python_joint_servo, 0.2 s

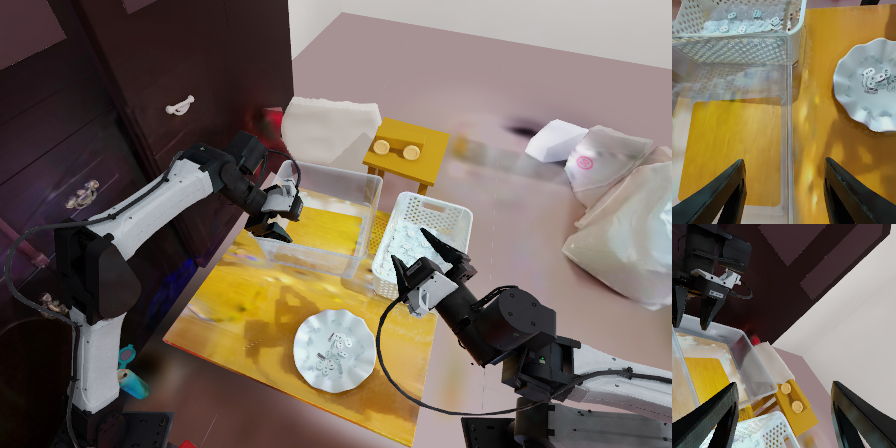R joints 68 52 38 19 37 -50, 215 -145 359, 86 51 7, 30 -62 72, 65. L joints -29 121 119 -66 36 68, 373 77 213, -2 -66 -75, -97 20 -15, 54. Camera -122 -9 812, 65 -2 -76, 1 -100 3
right.servo_j([1.182, 0.908, 0.666, 0.336, 0.649, -0.871])
right.gripper.move(0.065)
left.servo_j([-0.511, 2.119, 2.076, -1.146, 0.630, 1.193])
left.gripper.move(0.054)

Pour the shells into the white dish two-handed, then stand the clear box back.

left.servo_j([-0.511, 2.123, 2.076, -1.147, 0.628, 1.190])
left.gripper.move(0.055)
